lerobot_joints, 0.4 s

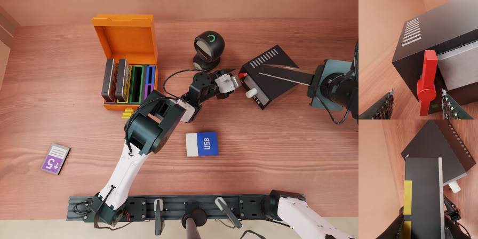R joints -8 71 82 -62 1 91, 312 -302 309, 62 -11 -78, -77 14 -63, 26. L joints -37 146 80 57 22 28, 459 -173 66, 50 -85 -13, -81 -42 -42, 46. Camera 58 28 787, 31 1 -95, -1 -100 -2
{"right_j1.pos": -7.8, "right_j2.pos": 70.9, "right_j3.pos": 81.7, "right_j4.pos": -61.8, "right_j5.pos": 1.0, "right_j6.pos": 91.0, "right_grip.pos": 29, "left_j1.pos": -37.1, "left_j2.pos": 145.8, "left_j3.pos": 80.0, "left_j4.pos": 57.4, "left_j5.pos": 22.5, "left_j6.pos": 28.2, "left_grip.pos": 50}

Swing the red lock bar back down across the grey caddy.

{"right_j1.pos": -7.8, "right_j2.pos": 70.9, "right_j3.pos": 81.7, "right_j4.pos": -61.8, "right_j5.pos": 1.0, "right_j6.pos": 91.0, "right_grip.pos": 0, "left_j1.pos": -38.1, "left_j2.pos": 146.4, "left_j3.pos": 81.1, "left_j4.pos": 57.0, "left_j5.pos": 21.3, "left_j6.pos": 29.1, "left_grip.pos": 51}
